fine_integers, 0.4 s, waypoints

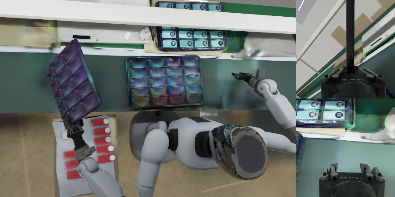R 405 -451 158, 48 3 -88, 7 -100 0, 59. L 115 656 279, 91 37 -16, 15 -68 -71, 13. Camera 124 387 1376, 8 -16 -98, -1 -99 15
40494,-45103,15758,-30287,-1021,-7679,5900,11528,65559,27927,-19173,4067,-13779,1310

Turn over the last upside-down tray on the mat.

40229,-46062,15713,-30302,-989,-7642,6156,11315,66617,22221,-17633,7538,-11982,0
